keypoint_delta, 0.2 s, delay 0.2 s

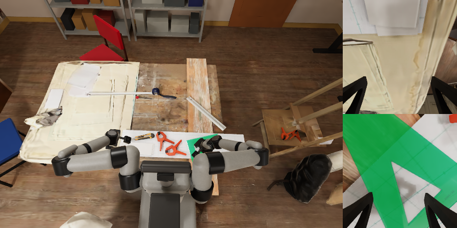R 217 1260 470, -10 99 3, -71 -9 70, 69. L -374 1186 493, -26 96 1, -5 0 -100, 89. Camera 1304, 1 86 52, 100 -1 0

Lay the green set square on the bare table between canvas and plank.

R504501502517498500500502495 L500500500500500496500500505
